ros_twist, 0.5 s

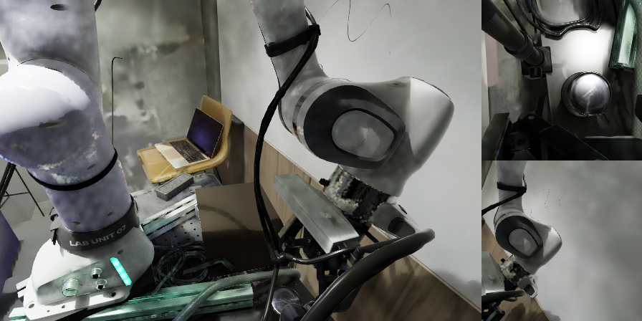R 271 -222 109, -43 4 -90, 10 100 0, 89. Camera 76 -414 499, 39 78 -49, 90 -44 0

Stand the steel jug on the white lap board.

twist: {linear: {x: -0.003, y: -0.001, z: -0.062}, angular: {x: 0.00, y: 0.00, z: 0.00}}
gripper: {position: 0.089}
